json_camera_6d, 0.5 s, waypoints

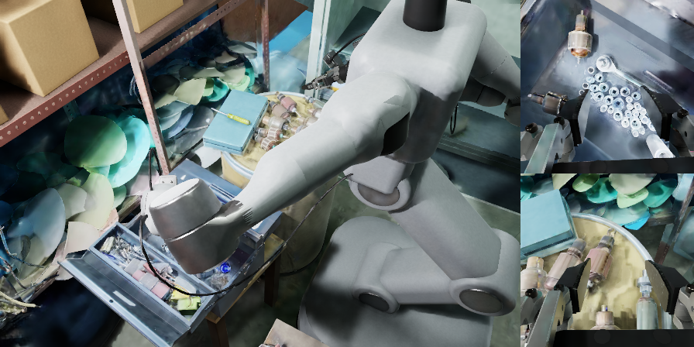R 163 -297 1356, -66 7 75, 63 -50 60, 57. L -239 161 1174, -10 34 94, 99 0 10, 48. Camera 1109, 0 -66 -75
{"right": {"position": [0.163, -0.297, 1.356], "rotation": [-0.417, -0.865, -0.278, 0.628, -0.496, 0.600], "gripper": 0.057}, "left": {"position": [-0.239, 0.161, 1.174], "rotation": [-0.037, -0.940, 0.338, 0.995, -0.002, 0.102], "gripper": 0.048}}

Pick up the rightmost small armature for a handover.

{"right": {"position": [0.141, -0.275, 1.368], "rotation": [-0.275, -0.961, -0.020, 0.775, -0.234, 0.587], "gripper": 0.056}, "left": {"position": [-0.131, 0.220, 1.142], "rotation": [-0.222, -0.876, 0.428, 0.973, -0.174, 0.149], "gripper": 0.049}}
